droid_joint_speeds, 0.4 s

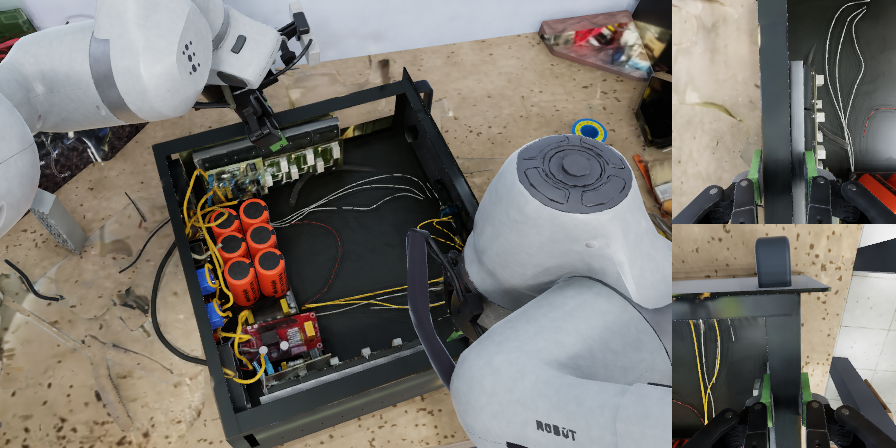R joints 7 -4 18 -151 4 147 104, 385 -151 109, -1 0 -100, -99 -14 1, 25. L joints -4 50 -22 -74 -1 131 66, 725 16 109, 6 -34 -94, -99 -15 0, 37. Camera 204 30 771, 48 -9 -87, -19 -98 0

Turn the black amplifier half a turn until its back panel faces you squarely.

[0.00, 0.01, -0.01, 0.01, -0.02, 0.00, -0.02, 1.00, 0.00, -0.03, 0.01, -0.05, 0.00, 0.02, -0.04, 1.00]
